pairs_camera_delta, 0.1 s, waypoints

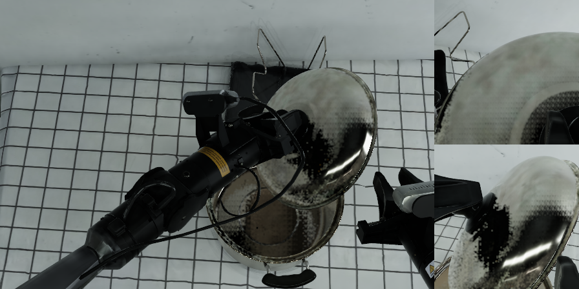R 218 45 767, -22 -63 75, 98 -14 16, 26. L 89 -35 857, 69 -45 56, 65 5 -76, 36. Camera 1085, 0 -38 -92

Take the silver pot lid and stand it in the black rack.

R: position x=-24 y=-23 z=+1 rotation rx=-2.9 ry=-2.3 rz=-0.7 grip=-1 | L: position x=-14 y=-27 z=-2 rotation rx=-6.2 ry=+15.4 rz=-19.1 grip=-36
